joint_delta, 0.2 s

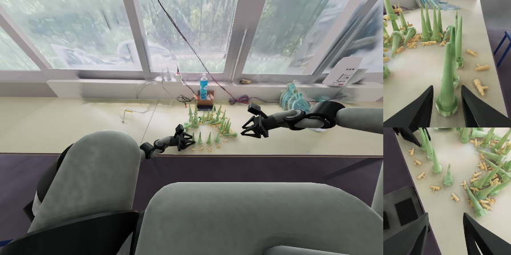R joints -54 91 -67 -124 46 11 -35, 421 -198 151, 29 61 -74, 91 -42 0, 43. L joints -4 54 -33 -107 30 -13 -43, 455 51 32, 25 -94 -21, -97 -26 1, 35. Torso joints 549. Base. Camera 66 57 531, 70 0 -71, 0 -100 0

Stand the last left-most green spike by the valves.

R500500500500500500500501 L501499501500498498502501 B500500500
